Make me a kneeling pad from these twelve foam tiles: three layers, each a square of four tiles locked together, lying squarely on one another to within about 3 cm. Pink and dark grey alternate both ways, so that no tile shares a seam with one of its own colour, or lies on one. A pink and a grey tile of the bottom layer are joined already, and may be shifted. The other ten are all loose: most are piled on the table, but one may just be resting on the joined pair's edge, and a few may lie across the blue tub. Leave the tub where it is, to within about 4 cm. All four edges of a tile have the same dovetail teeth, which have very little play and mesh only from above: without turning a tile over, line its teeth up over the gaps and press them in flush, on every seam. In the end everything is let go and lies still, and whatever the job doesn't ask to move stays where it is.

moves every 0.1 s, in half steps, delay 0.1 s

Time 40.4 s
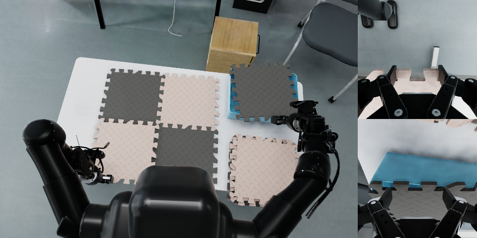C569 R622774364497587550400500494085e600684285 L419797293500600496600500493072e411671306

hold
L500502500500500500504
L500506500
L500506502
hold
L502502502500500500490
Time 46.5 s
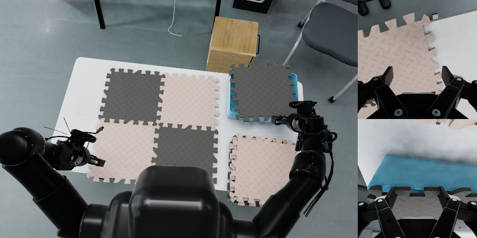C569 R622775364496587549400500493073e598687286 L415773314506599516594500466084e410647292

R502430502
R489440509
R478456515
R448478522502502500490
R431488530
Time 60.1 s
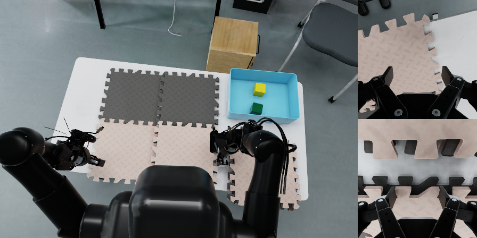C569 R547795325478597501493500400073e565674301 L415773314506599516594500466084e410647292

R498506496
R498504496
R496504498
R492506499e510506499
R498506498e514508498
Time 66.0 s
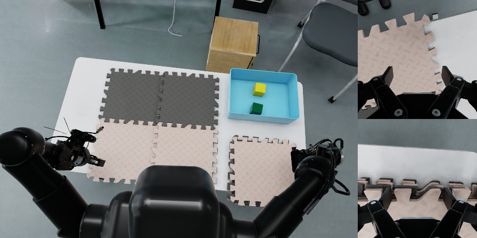C569 R636793306500600500495500400081e601684284 L415773314506599516594500466084e410647292

R500500500500500500485e509496491
R500500498500502502488
R504500498500502500489
R502500500500500498489
hold
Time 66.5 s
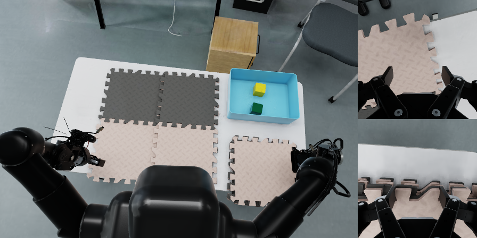C569 R636793306500600500495500400073e602683283 L415773314506599516594500466084e410647292

hold
hold
hold
R496484498
R492468499
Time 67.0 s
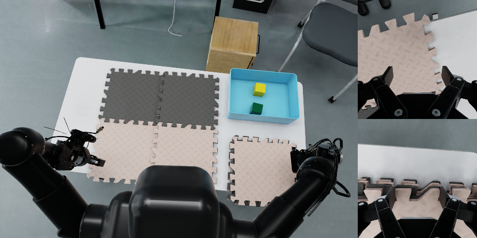C569 R636793306500600500495500400073e601682283 L415773314506599516594500466084e410647292

R462470499502506500490
R431478494502512500490
R397486494500516502490 L506486499500502500500
R381492498500518502490 L510472501
R368496506500516502490 L541480507502506500500
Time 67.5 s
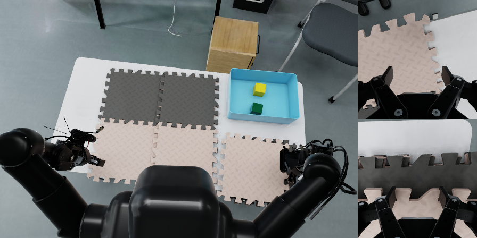C569 R620788304501600500484500401073e598670283 L416771314506599516594500465084e411647292

R366498510500516502490 L570494512502508500500
R365498520500516502490 L598508510500512498500
R368498526500518502490 L610518509498514500500
R371498536500516500490 L620524508498516500500
R376498539500516500490 L624524509498516500500
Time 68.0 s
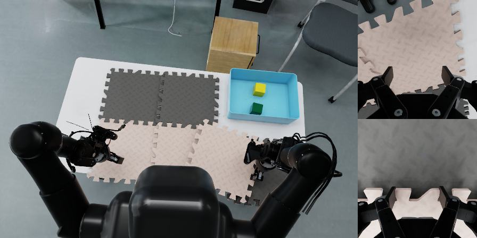C569 R587788309500600500465500406073e587664289 L438771318508598517591500459084e421647297

R377500549500516500490 L624524511498516500500
R380500555500514500490 L624524511500516502500
R389502564502512500490 L618522512500514502500
R397504563502514500490 L614522511498514500500
R412506559500512500490 L598520510500512500500e544540517
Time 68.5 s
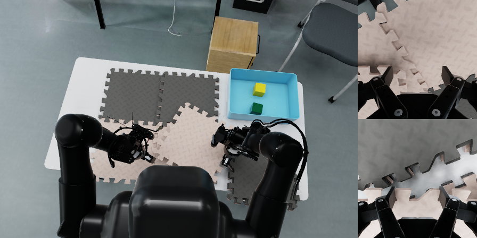C569 R556787322500600500450500413073e572668298 L469777321509598515586500449084e441654306

R424508553500510500490 L586518510500512500500e530540517
R441508545502508500490 L567518506498508500500
R448506536500506500490e479536509 L555518505500506500500
R465506524e491530507 L532520500e504534514
R474504517500504502490 L514522498e488534516
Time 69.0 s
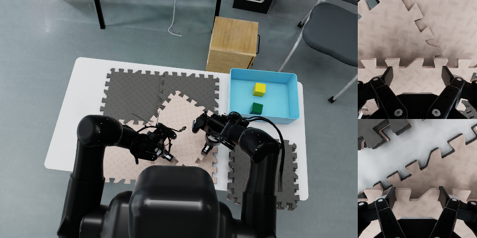C569 R540789334500600500443500418073e561675302 L487781324510598515582500442084e450662309

R489502509 L504514498
R495500505
hold
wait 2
L500508498
L500516496500502502500
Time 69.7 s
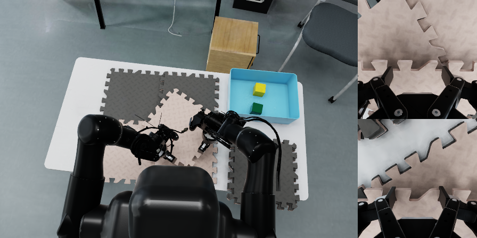C569 R538789336500600500442500419073e560678302 L488784324510598514582500442084e449667310

L500520496
L498520498e491524509
L498516500e485524510
L500514498
L500508500
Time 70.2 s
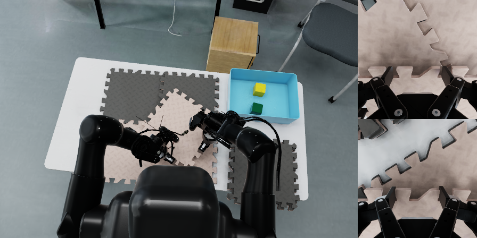C569 R538789336500600500442500419073e560678302 L488788323509599514581501441084e449671312

L500506500
L500502500500500500475
L500500500500500500475
L500500500500500500485
L500500500500500500487
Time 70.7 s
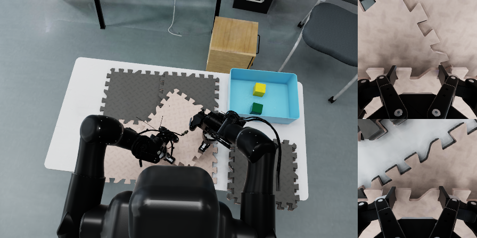C569 R538789335500600500442500419073e560678302 L488789323509599514581501442073e448672312

L500500500500500500488
L500500500500500500488
R500500500500500500514
R500500500500500500514
R500500500500500500510
hold
